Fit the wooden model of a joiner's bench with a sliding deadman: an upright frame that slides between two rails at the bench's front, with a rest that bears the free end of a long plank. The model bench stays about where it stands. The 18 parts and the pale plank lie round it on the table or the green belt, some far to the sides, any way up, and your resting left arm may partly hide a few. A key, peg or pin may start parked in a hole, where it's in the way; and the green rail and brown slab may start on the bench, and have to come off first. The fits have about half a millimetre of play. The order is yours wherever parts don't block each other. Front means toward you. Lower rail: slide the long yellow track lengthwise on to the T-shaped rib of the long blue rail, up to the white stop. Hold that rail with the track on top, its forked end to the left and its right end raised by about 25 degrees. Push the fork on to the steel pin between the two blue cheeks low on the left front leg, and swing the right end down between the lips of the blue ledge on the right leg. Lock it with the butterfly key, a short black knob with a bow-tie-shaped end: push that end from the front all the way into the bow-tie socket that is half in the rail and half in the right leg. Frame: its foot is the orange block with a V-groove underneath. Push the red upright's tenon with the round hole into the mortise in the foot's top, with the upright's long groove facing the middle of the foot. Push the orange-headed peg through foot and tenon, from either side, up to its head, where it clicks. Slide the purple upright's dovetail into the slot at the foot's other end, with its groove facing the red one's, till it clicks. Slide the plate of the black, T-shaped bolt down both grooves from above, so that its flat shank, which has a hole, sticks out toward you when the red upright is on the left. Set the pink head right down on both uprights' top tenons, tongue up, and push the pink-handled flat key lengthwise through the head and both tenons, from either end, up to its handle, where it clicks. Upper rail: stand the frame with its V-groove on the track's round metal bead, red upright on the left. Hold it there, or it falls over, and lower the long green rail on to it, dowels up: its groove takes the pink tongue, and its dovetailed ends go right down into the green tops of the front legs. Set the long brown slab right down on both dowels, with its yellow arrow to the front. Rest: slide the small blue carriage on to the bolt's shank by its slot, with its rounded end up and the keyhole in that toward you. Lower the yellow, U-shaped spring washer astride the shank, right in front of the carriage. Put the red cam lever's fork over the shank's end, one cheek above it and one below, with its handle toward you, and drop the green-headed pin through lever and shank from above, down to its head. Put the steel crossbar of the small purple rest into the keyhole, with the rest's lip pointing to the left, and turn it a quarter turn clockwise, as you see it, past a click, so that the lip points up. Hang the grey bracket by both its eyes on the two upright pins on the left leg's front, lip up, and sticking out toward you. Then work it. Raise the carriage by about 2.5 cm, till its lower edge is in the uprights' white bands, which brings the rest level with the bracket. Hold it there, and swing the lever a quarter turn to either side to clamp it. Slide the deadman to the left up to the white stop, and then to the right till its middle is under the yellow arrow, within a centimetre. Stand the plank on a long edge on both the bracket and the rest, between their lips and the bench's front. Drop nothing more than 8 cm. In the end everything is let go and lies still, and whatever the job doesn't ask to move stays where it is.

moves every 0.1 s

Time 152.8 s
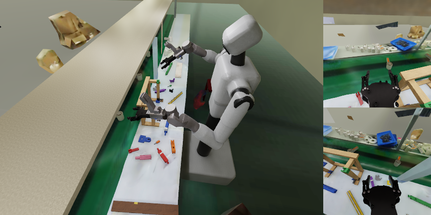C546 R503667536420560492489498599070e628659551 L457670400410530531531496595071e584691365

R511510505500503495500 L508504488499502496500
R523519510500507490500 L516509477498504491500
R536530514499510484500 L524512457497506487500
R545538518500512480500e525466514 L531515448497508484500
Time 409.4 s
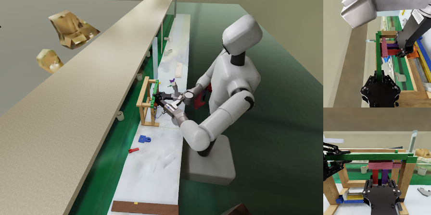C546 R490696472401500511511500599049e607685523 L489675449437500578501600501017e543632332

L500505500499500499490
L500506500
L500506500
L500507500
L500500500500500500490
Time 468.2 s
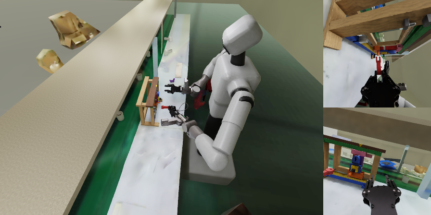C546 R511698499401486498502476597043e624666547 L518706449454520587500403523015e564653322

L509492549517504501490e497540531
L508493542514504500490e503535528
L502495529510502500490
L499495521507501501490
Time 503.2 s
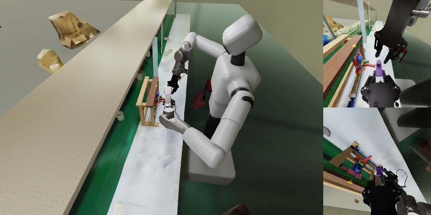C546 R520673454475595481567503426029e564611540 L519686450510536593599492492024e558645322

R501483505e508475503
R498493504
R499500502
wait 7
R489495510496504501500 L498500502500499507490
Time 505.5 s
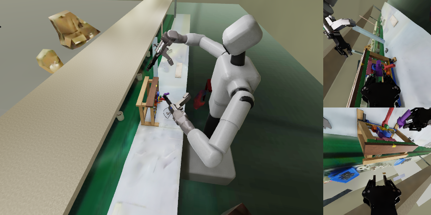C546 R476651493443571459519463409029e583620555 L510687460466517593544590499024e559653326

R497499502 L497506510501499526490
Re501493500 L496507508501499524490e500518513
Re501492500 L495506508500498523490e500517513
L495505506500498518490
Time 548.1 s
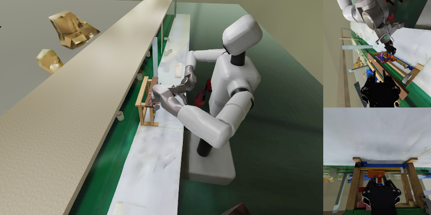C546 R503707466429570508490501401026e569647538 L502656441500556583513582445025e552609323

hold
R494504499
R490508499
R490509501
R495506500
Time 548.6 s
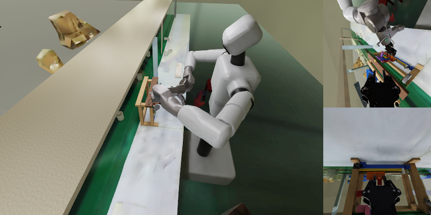C546 R500709466429570507490500401026e568647538 L502656441500556583513582445025e552609323

R496505500e494492498
R496505499e492490497
R493503501
R493504500
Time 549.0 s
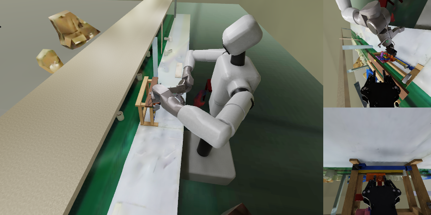C546 R498712466429570507490500400026e566645537 L502656441500556583513582445025e552609323

R494504500
R495504499
R498503499e496494498
Re496494499
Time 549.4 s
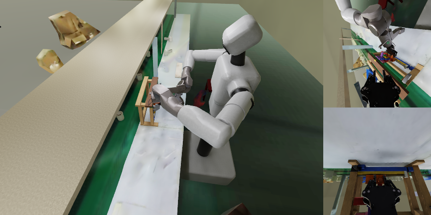C546 R497713466429570507490500401026e565644536 L502656441500556583513582445025e552609323

R499499499
R499499499
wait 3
R499500493
R498500486
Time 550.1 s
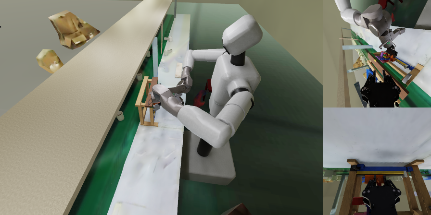C546 R497713466429570507490500401026e564644535 L502656441500556583513582445025e552609323

R498499481
R499500481
R499500480e486495483
R499500481e485492483
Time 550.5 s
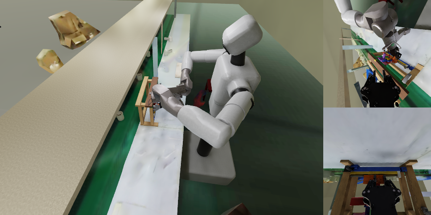C546 R496713458429570508489500401026e560644529 L502656441500556583513582445025e552609323

R497498481
R497499481
R498499481
R499499482e488493482
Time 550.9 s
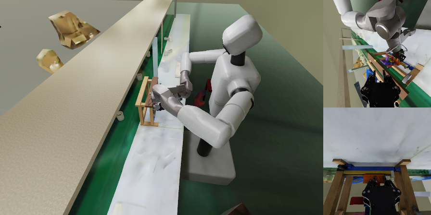C546 R495713452429570508490501401026e556643523 L502656441500556583513582445025e552609323

R500500488e490488487
R498498490
R498499490
R499499489
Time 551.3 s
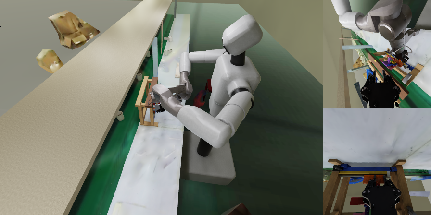C546 R495713447429570508490501400026e553640518 L502656441500556583513582445025e552609323

R499499491e492487488
R500500493e491483488
R498497494
R498498494500499501495
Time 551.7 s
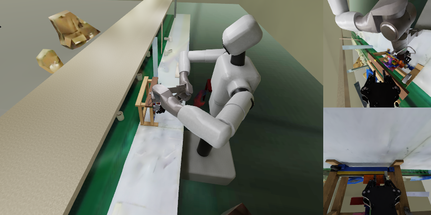C546 R495713444429570507490500401026e550636514 L502656441500556583513582445025e552609323

R498499494
R499499495e494486490
R500499495e493482488
R499497495
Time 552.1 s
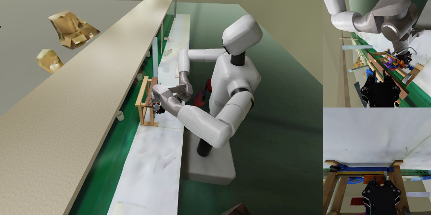C546 R494714444429570508489501401023e549633512 L502656441500556583513582445025e552609323

R499498495
R500498495
R500498496
R500498496
R500499496
R500499496
R500498496
R501498503
R501498510
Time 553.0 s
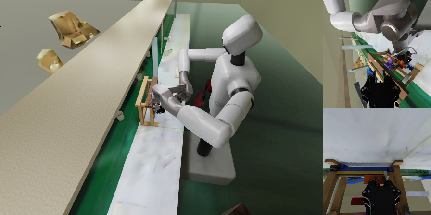C546 R495713444429570507490500400022e549631512 L502656441500556583513582445025e552609323

R502499517
R502500520e501482509
R502500520e500479507
R500498522
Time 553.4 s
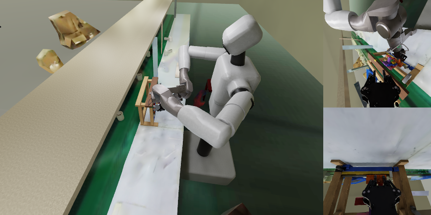C546 R495713451429570506491500400022e549626517 L502656441500556583513582445025e552609323

R501499521
R501499521
R502500521e504487510
R502500521e504486510
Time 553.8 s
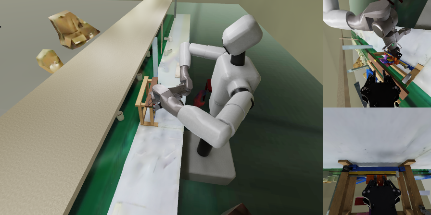C546 R496713458429570506491499400022e551623522 L502656441500556583513582445025e552609323

R501499521
R501499519
R501500514
R501500511
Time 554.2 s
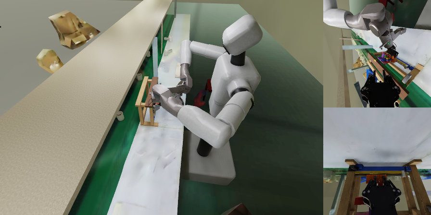C546 R496713464429570506491500400022e553620526 L502656441500556583513582445025e552609323

R501500510
R501500511
R501500510
R501500508
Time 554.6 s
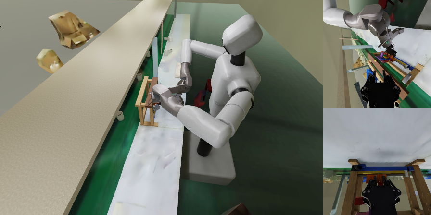C546 R497713467429570506491500400022e555620528 L502656441500556583513582445025e552609323

R501500508
R501500508
R501500506
R501500503
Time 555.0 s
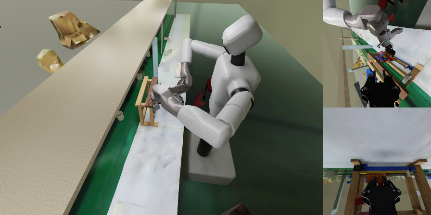C546 R497713469429570507491500400022e556619530 L502656441500556583513582445025e552609323

R501500501501500500520
R501500501501500500520
R500500500500500500513
hold
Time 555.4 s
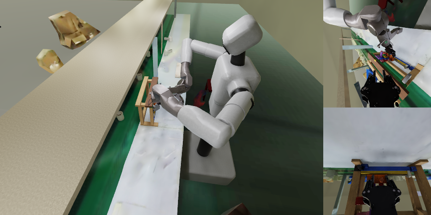C546 R497713470429570507490500400041e556619530 L502656441500556583513582445025e552609323

hold
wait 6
R508493499
R515486498
R518481499499500500500
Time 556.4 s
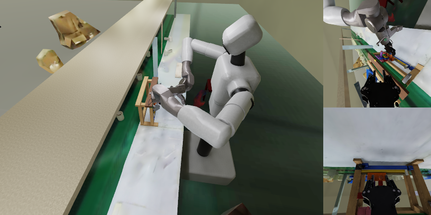C546 R501710469429570507491500400041e557618531 L502656441500556583513582445025e552609323

R518480501497501499500
R515486508492503496529
R511491514488504494529
R512491524483505492518
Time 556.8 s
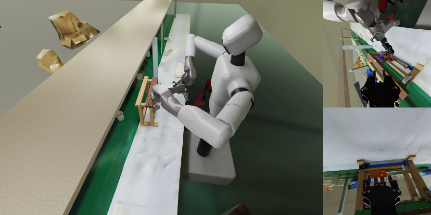C546 R507705472434575499488488402068e566615541 L502656441500556583513582445025e552609323

R515489528479506490500
R516488534476510489500
R515487535475511489500
R513490537475512489500
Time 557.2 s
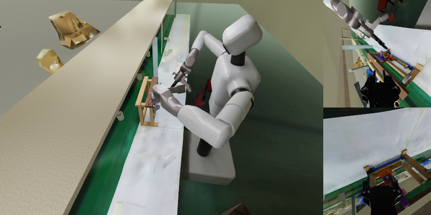C546 R515701483447582477473458413069e592616558 L502656441500556583513582445025e552609323

R511492538475514489500e568516520
R508496540476515488500
R508500540477516488500
R506503540478517488500
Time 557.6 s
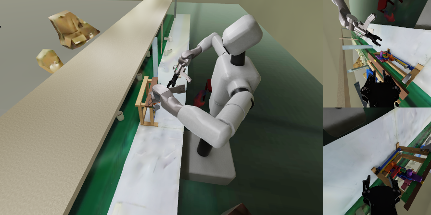C546 R520700496455579458449439440069e614621563 L502656441500556583513582445025e552609323

R506504539478517488500
R506506539478518488500
R507508539478518488500
R507510539479518487500
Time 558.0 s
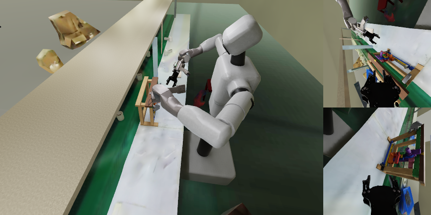C546 R522701510457569443428435476069e622623563 L502656441500556583513582445025e552609323

R506511539479518487500
R506511539479518487500
R507512540480518487500
R509512541481519490500
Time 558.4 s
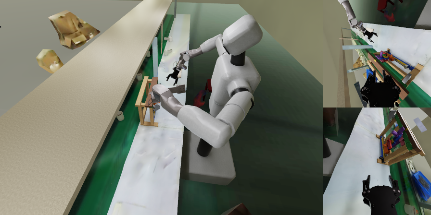C546 R524703523453559434417446511069e624623563 L502656441500556583513582445025e552609323

R510512541481520491500
R512512542481522492500
R512511542482523493500
R515511542483524494500
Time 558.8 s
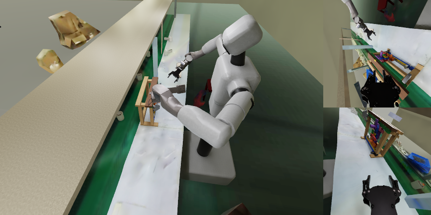C546 R527705541435543438424465555069e626624563 L502656441500556583513582445025e552609323

R515511542484524496500
R516510542485525497500
R517510542486526498500
R518508542488527500500
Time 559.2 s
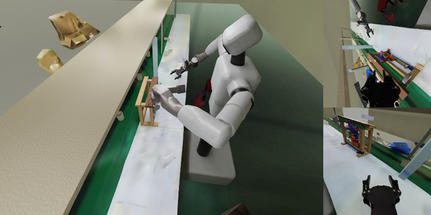C546 R531707559415532458451481585069e630624562 L502656441500556583513582445025e552609323

R519509541489528500500
R518507538490528501500e502492500
R518506537491528501500e497492501
R521510537491529501500
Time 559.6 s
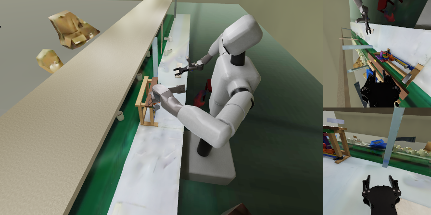C546 R537707577403524493491493599069e632622562 L502656441500556583513582445025e552609323

R523511533493528501500
R519508532494528502500
R517506532493528502500
R515506531493527502500
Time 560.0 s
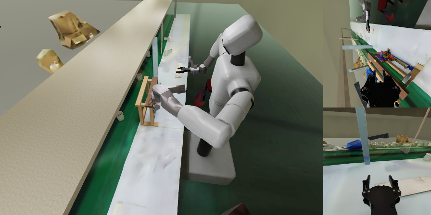C546 R544710591407522528529501596069e631621562 L502656441500556583513582445025e552609323

R513505530493528502500
R511507528492528501500
R509506527492527500500
R507505526491527500500
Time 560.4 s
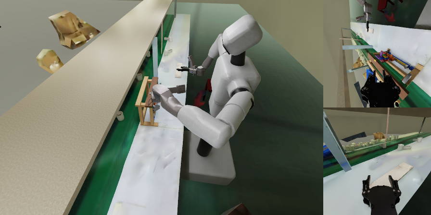C546 R552713607430527566570511571069e629623562 L502656441500556583513582445025e552609323

R507505525491528499500
R503507520490526497500
R499508517488525496500
R496508513487524495500
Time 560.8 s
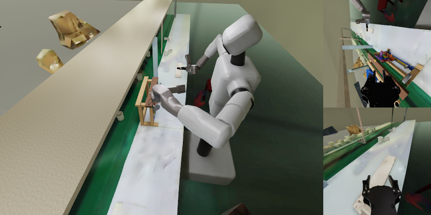C546 R556717616463543582593513535069e625624563 L502656441500556583513582445025e552609323

R494508512486524495500
R493509509485523494500
R491510507485522492500
R491508506487518493500
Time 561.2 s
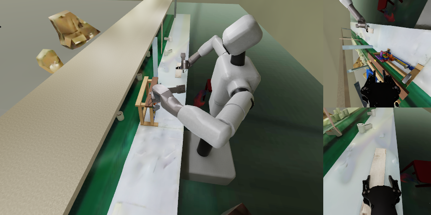C546 R556723619497564577600505499069e616627563 L502656441500556583513582445025e552609323

R490505506489514495500e479513498
R495504504493510497500e488513498
R500507501495507498500
R502505500497503498500
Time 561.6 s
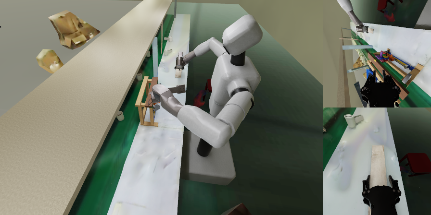C546 R554724621510571570599500486069e610630563 L502656441500556583513582445025e552609323

hold
hold
hold
R498503501
R497505502500499500500
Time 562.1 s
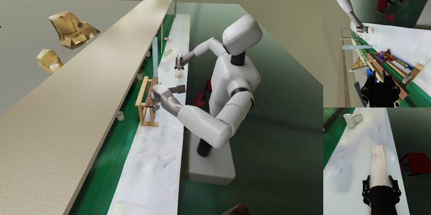C546 R554724621510571570599500486069e609630562 L502656441500556583513582445025e552609323

R498506503
R500506504
R501505503
R501505503
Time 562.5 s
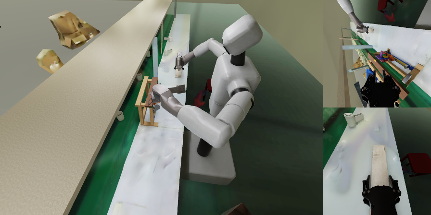C546 R553726623510571570599500486069e608631562 L502656441500556583513582445025e552609323

R501506504
R501505504e502508499
R501505503e503509499
R503507504
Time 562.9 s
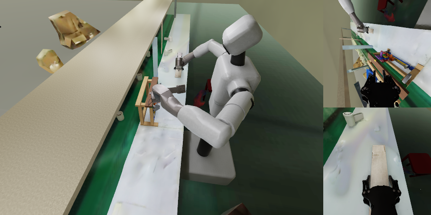C546 R553728625510571570599500486070e608634562 L502656441500556583513582445025e552609323

R502505503
R501502501
hold
R500501500500500500460
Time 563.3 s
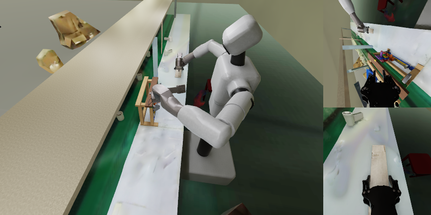C546 R554728625510571570599500486070e608634562 L502656441500556583513582445025e552609323

R500501500500500500460
R500501500500500500460
R500501500500500500460
R500500500500500500460
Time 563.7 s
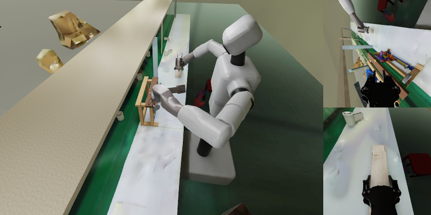C546 R554728625510571570599500486067e609634562 L502656441500556583513582445025e552608323

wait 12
R500490500 L493491504500499502500
R500480500 L486482509501498504500
R500471500501499501490 L477470517502496507500
R499468498501498501490 L472463521501495509500
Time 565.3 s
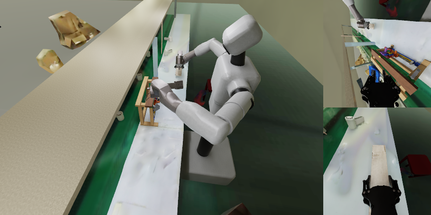C546 R554721624509570570599499487067e613631563 L495648445492554584510584446025e550606326

R500470490502493501490 L470459523501496510500
R500471483504489502490 L470459523502496510500
R499471468506483501490 L474466519502496508500
R495470458508478501490 L479471516501497507500
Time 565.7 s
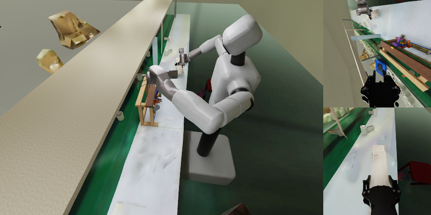C546 R553709615493565576600501508067e623624563 L484633453481551584503586449025e546601332

R489473449510474502490 L486481511500498505500
R487477447511473502490 L491487507500499503500e495501507
R485482445511473501490 L496494503e497504503
R484483446511473501490 L499498502
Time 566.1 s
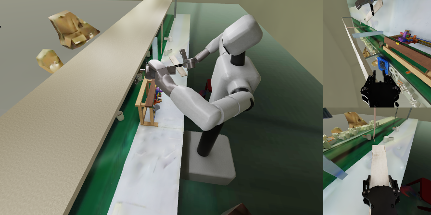C546 R545698594461550577589499546067e632619562 L480628455477550584500586449025e544600335

R484484446512473501490
R484484446513474501490e498491500
R484486445514475501490e493496501
R484488444515475501490
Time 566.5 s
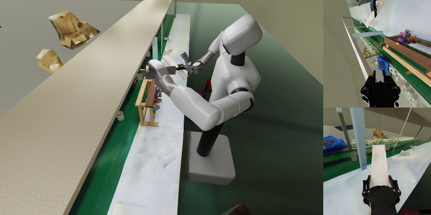C546 R537690572432533565566488575067e632617562 L480628455478550584501586449025e544600335

R484489443515475501490
R483488443516475502490
R482488444516476502490
R482488444516477503490
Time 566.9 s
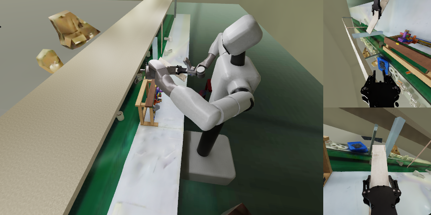C546 R529684549411516542536469588067e629620563 L481628456478550584501586449025e544600335

R481486444517477504490
R481487445518478504490
R481486446519478504490
R481485445519478504490
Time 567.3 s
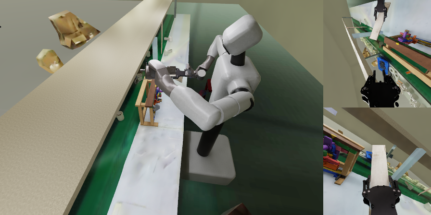C546 R521678525401504513509446584067e625624563 L480628456478550584501586449025e544600335

R480483446519478505490
R479482445519478506490
R479480444520479507490
R479479443520479508490
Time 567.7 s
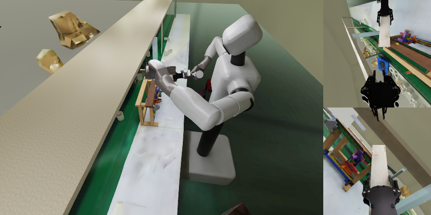C546 R514673505401498484490426567067e622628563 L480628456478550584501586449025e544600335

R480477442520480509490
R480476442520481509490
R480474439520482510490
R481472439520483512490e477525494
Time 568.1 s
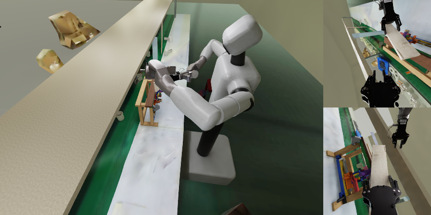C546 R506665476412498452485407533067e613634562 L480628456478550584501586449025e544600335

R480474438520484513490e471530491
R479481440519486512490
R479491449515491510490
R479496460511495509490
